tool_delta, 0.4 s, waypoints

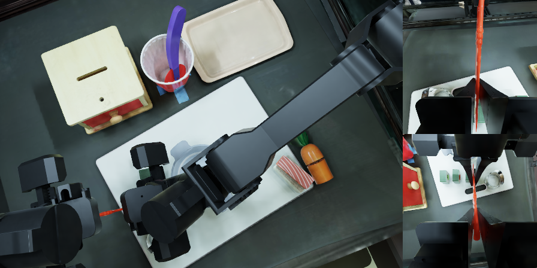R -177 533 -45, 29 95 7, 26 0 -97, 3. L -114 610 -30, -70 69 -19, -26 1 97, 2. Camera 704, 0 99 16, 100 0 0

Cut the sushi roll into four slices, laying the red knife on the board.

R499499504500500500497 L495501504500500500498
